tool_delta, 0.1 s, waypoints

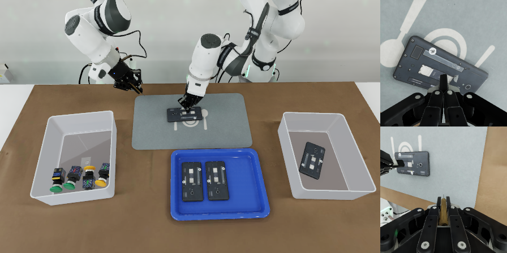R -198 738 712, 47 88 5, -88 47 -9, 11. L 5 816 674, -21 98 -5, -78 -20 -59, 0. Camera 853, 2 81 58, 100 -2 0

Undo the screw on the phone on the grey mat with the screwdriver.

R500500499500500499489 L502494498494492535501
